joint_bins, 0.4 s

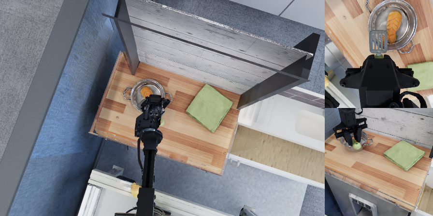R joints 16 9 23 3 57 -48, 286 89 76, -2 0 -100, 89 -46 -2, 17. Camera 224 48 898, 11 3 -99, 33 -94 0

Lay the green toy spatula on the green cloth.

64 155 89 130 143 63 0
